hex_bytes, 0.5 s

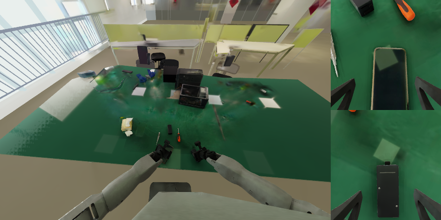R 282 879 223, -16 91 37, 92 0 39, 76. L 1 877 251, 30 82 49, 85 1 -52, 89. Base. Camera 959, 0 78 63, 100 0 0

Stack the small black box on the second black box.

8008008008008008002607477FD89B8037F47FF007800800800
